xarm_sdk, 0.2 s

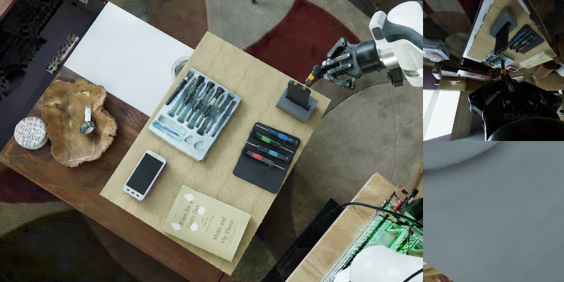R 439 -328 488, 52 53 -68, -71 70 0, 11. Camera 331 192 1643, 16 -17 -97, -74 -68 0
arm.set_servo_cartesian([439.1, -328.3, 488.3, 179.6, 47.4, -135.0])
arm.set_gripper_position(104)

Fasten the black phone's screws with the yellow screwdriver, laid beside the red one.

arm.set_servo_cartesian([420.7, -322.2, 482.7, 179.1, 45.3, -145.8])
arm.set_gripper_position(3)
